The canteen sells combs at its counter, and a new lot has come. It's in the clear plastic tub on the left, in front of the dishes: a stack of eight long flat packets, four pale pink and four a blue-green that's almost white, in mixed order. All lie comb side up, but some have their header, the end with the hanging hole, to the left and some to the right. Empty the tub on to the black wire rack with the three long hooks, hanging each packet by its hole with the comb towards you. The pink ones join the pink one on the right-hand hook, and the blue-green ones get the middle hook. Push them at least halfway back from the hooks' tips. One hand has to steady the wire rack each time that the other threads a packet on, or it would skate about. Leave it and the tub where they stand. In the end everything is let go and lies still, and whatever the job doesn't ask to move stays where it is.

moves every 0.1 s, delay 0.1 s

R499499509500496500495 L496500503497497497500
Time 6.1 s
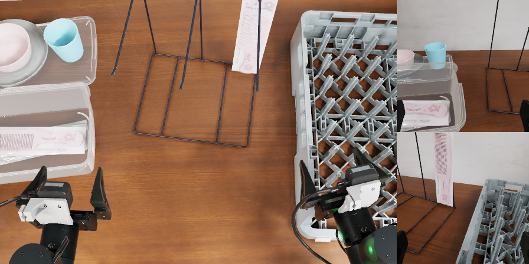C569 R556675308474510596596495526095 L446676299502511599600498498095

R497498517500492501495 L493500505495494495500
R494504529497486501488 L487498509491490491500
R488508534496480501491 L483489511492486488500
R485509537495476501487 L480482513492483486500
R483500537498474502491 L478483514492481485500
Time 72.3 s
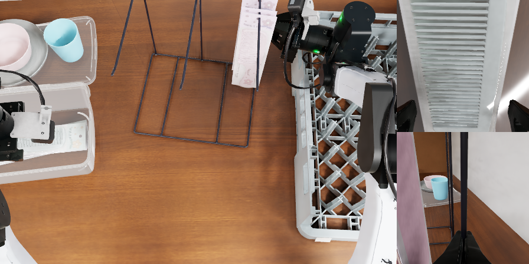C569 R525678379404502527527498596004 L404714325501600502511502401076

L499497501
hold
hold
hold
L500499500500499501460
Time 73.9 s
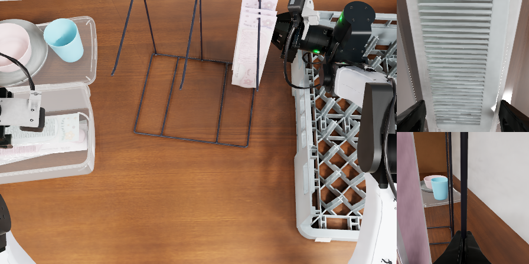C569 R525678379404502527527498596004 L404697325501600501511501401060

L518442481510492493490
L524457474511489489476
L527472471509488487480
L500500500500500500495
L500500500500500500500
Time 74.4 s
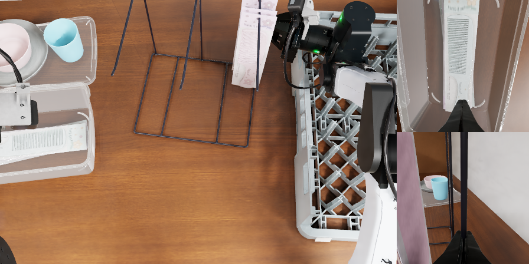C569 R525678379404502527527498596004 L412674318505599515519514403000

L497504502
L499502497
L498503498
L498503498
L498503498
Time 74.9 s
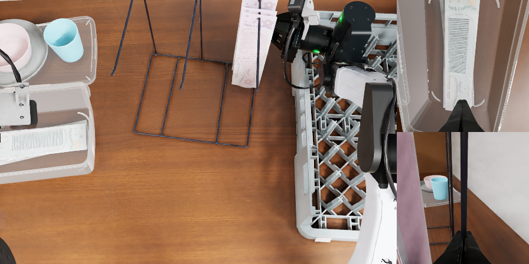C569 R525678379404502527527498596004 L412674318505599515519514403000

L498503498
L497510500498500500514
L496517502497501500509
L494527505496501501518
L491535506494502501511
L490542505492502501521
L489546504491502502514
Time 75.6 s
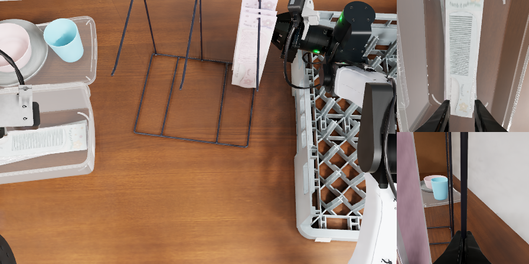C569 R525678379404502527527498596004 L411680320504599515518514403025

L489545504491502502520
L489544504491503502514
L492532502493502501507
L493530501493502501514
L493529501494502502514
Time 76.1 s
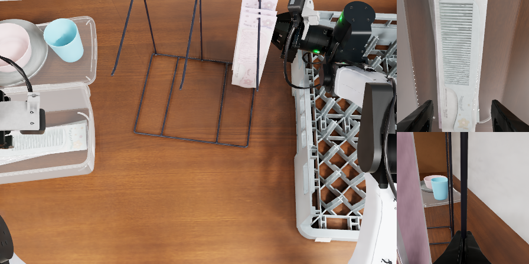C569 R525678379404502527527498596004 L408693322503600508516507402052

L492531502494502502507
L494526498494501501500
L495523499494501501514
L495521500495501501514
L495522500495501501507
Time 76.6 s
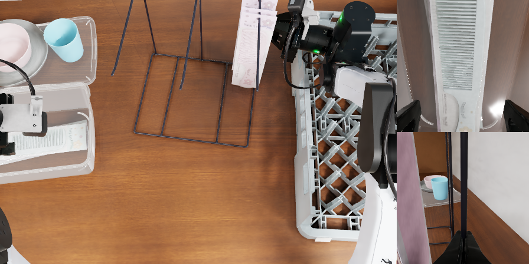C569 R525678379404502527527498596004 L406700323501600505516505401072

L495521499495502500500
L495520499495502500500
L496521499495502500500
L496521500496501501500
L496518499496501501500
